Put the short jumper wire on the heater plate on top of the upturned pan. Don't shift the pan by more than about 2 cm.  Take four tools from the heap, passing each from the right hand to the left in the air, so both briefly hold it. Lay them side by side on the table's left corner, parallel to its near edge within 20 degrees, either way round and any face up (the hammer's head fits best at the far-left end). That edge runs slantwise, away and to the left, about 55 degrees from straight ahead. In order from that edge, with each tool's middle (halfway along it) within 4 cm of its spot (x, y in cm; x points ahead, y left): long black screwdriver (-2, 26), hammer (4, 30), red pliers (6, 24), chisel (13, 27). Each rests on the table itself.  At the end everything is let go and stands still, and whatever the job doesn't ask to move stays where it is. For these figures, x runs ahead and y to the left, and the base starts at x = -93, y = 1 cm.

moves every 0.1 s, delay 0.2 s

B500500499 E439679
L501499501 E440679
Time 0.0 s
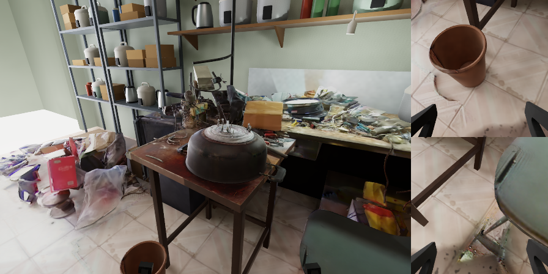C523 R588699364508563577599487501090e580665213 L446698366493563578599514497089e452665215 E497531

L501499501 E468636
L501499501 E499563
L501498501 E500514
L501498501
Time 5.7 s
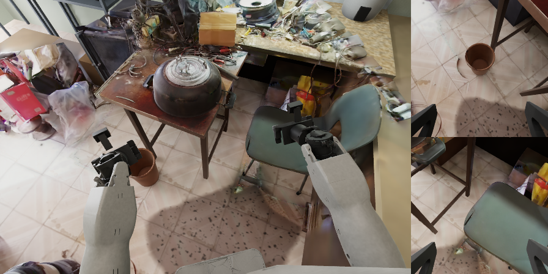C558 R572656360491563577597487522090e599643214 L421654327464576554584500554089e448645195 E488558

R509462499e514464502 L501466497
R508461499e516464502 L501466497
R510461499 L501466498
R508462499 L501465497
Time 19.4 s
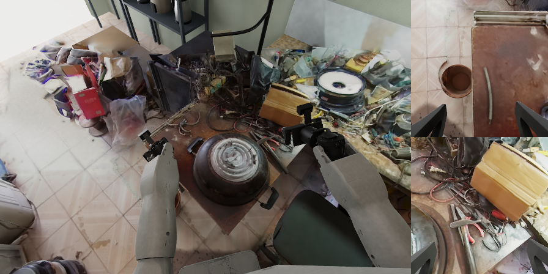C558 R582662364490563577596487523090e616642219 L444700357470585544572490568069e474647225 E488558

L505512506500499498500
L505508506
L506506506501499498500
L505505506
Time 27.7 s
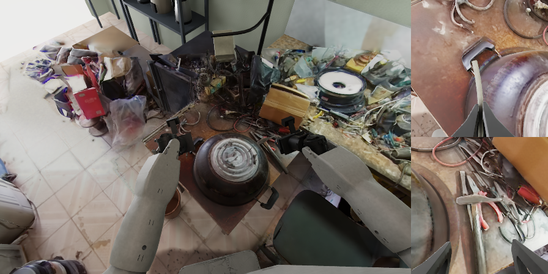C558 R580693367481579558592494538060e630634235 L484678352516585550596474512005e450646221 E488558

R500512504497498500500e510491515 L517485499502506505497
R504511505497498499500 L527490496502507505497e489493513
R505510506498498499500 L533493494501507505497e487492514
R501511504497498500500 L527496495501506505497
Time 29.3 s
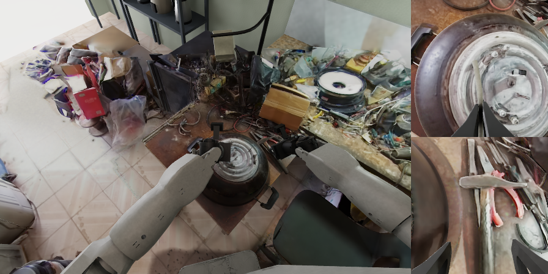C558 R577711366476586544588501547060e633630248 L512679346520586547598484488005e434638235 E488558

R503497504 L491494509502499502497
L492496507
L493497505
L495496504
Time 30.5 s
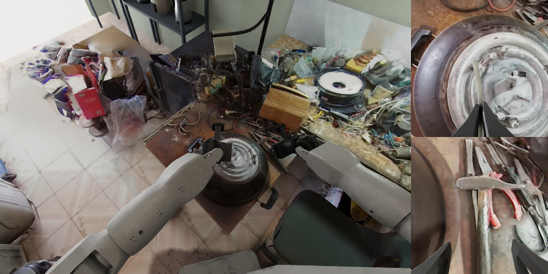C558 R579710368477586545588499547060e634628250 L512679346519586547598486486005e432636238 E488558

R501504499499500500478 L500502501
R502509499499500500478 L500505503
R503518499500500501488 L501512504
R502524499 L502516505e496492511
R502518499 L504511502e493491512
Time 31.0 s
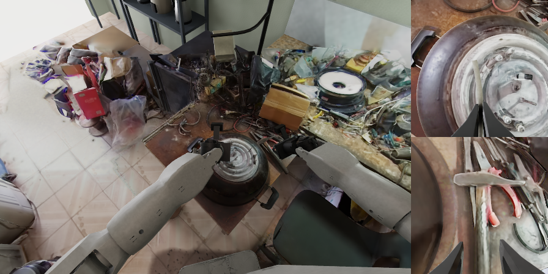C558 R581713368477586545588499547036e634629250 L510681348517586548598488488005e431635239 E488558

R497515498 L504507501
R497513501 L499506505
R498515501 L500509503
R498513499 L502509501
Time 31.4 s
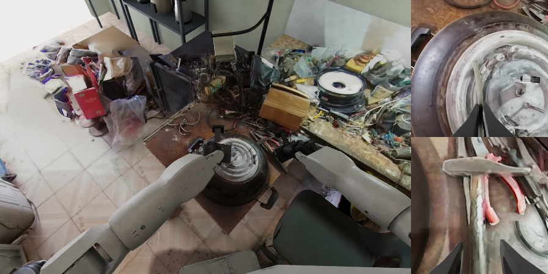C558 R582721367477586545588499547037e632630251 L512686349517586548598487487005e430634242 E488558

R497508499e498499505 L504505500e497494507
R497505501e498499505 L504504498499501500497e496493508
R498504502 L503501500
R501505503 L500502502
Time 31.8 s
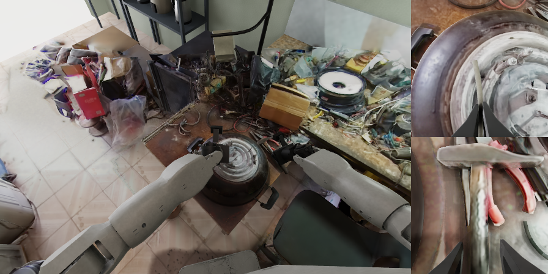C558 R580726366476587544588500548037e630631252 L512689348517586547598488486005e430633243 E488558

R499506502 L500504500
R499504501 L502504498
R495503500 L503503498
R495503499 L503503499e497495504
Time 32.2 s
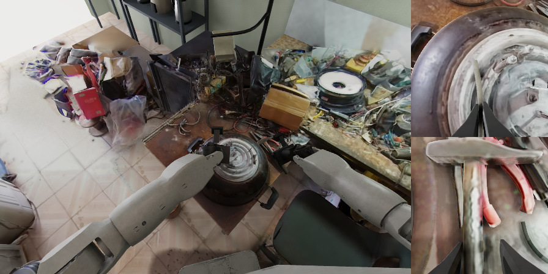C558 R583728367478587545589499547037e629631253 L511690349516586548599488487005e429632244 E488558

R497502500 L504502499e497495504
R497500500 L503500499
R497500500 L502499499
R497500500 L502500498
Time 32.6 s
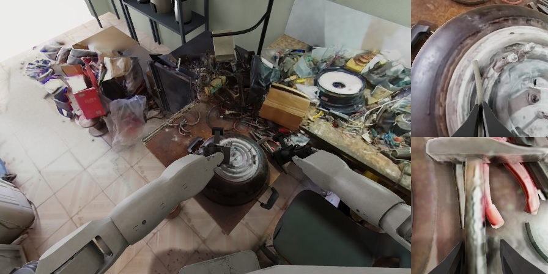C558 R582729367477587544588499547037e629631253 L512691349516586548599489487005e429631245 E488558

R497500500 L501500498
R497500500
R497500500
R497500500
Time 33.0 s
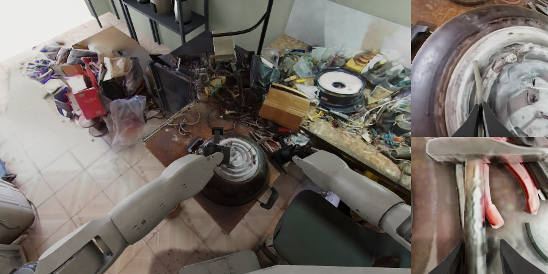C558 R582729367477587544588499547037e629631253 L512691349517586547598488487005e429631245 E488558

R497500500
R497500500
R498500500
R498499500
R498500500
R497500500500500500464 L501499500500500500514
R497500500500500500464 L501499500500500500513
R501500500500501499478 L501499500500500500510
R502500500500501500482
R502499499499500500482
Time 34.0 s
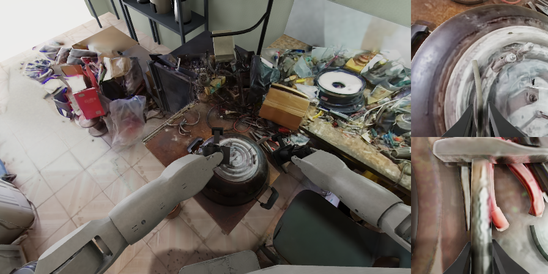C558 R581729367476586545588500547020e628631253 L512691349517586547598488487016e429631245 E488558

R502499499499500500482
R502499500 L500495501
R501499499 L499493501
R501492499 L500485500
R501485499 L499478501501499499500
R498473500500500501490 L496473504501498496500
R498461503501500503490 L492473505501498494500
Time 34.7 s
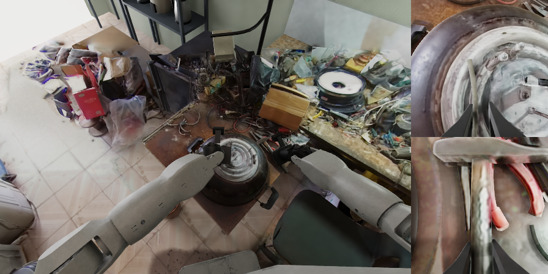C558 R581728366477588542588500547020e629631252 L513686349519586547598486486016e428631245 E488558

R496454506500500506490 L489480506500498492500e483491499
R493453508500501509490 L489486506500497490500e482491497
R493460506499500508490 L489489507501497491500
R489463502498500510490 L490492506501498490500
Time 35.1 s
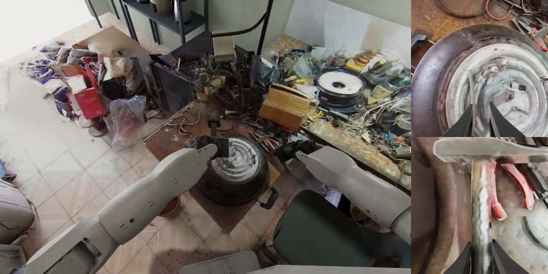C558 R580715366472587541589507545020e634628250 L511678351528583548596474489016e424629244 E488558

R486461501496500513490 L492492505500497488500
R488461504498501513490e514487503 L490495504500497489500
R487461505498501513490e514486505 L490496504500497489500
R486458505497501514490 L490496505500497488500
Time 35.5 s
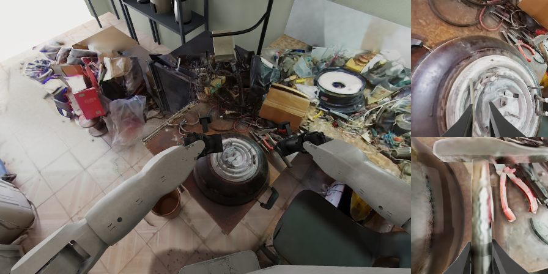C558 R576703365460585535587524543020e638626250 L508674354538577551591460492016e420628242 E488558

R486461506497501513490 L490497505500497490500
R480462505498501514490 L489497505500497490500
R475465501496500515490e508490508 L490496505499497487500
R475468501497500514490e510487510 L490496505499497489500
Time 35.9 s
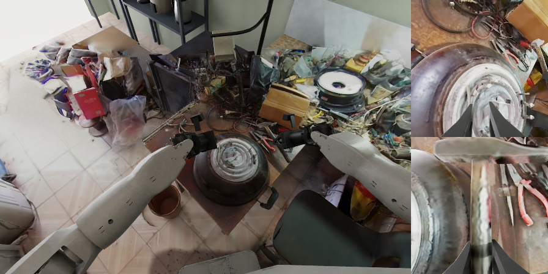C558 R572691366448579531583540538020e641623251 L506672356549569553584446494016e417628238 E488558

R475468503498500513490 L488498505500497490500
R475464509498502514490 L490496505500497488500
R471468506497501514490e501494510 L490497505499497489500e502504490
R465470502497501515490e502493512 L489498505499497490500e503505490
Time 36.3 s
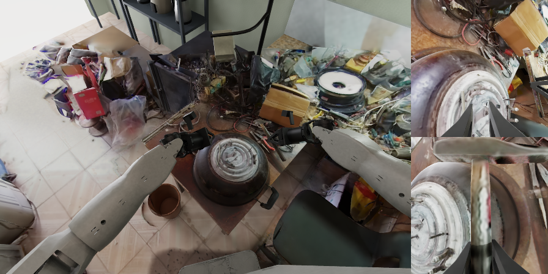C558 R564682364435571526576557533020e642621253 L504669358559559555573431496016e416628235 E488558

R466469501497500516490 L492497505500497488500
R475468507498502513490 L494498503500497489500
R470467507498502515490 L493498504499497489500
R462469502497501517490e498496512 L492495505500497487500
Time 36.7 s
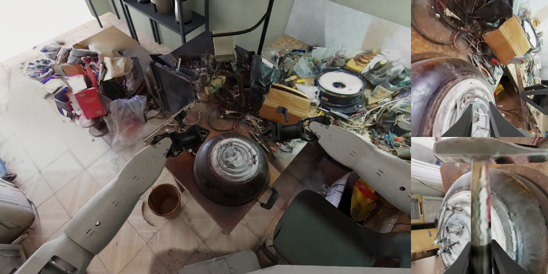C558 R553675364424561523565571527020e641621256 L499667361565550558562421499016e416630232 E488558

R463472498496500516490e502491515 L491495506500497489500
R468472502497500514490 L493496505500497489500
R473468511498503515490 L494495505500497487500
R470472508498503515490e491502511 L494496506499497489500
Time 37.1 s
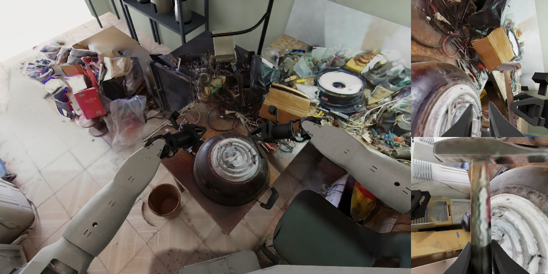C558 R540669361414548519551584520020e639622258 L496664363570538560548412500016e417631230 E488558

R460480500496501516490e489503511 L494497506499498489500
R461482499496500515490 L494494506500498487500
R468479506498502515490 L493495506500497489500
R463478505497502516490 L494496505500497489500
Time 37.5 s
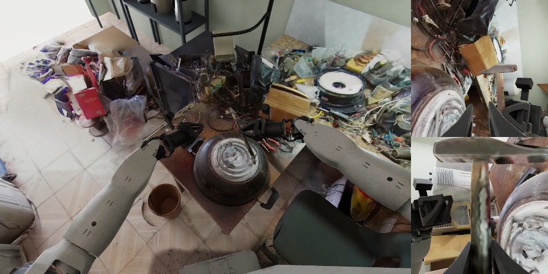C558 R528665361408534519536592512020e634624261 L494661366573525563531405501016e418632230 E488558

R461480502496502516490e481508509 L495495505500498488500
R464483501497501515490e484505510 L495496505499498489500e513507497
R478483502499500510490 L497498503499498494500e510505497
R485482507500502509490 L500498501500499494500
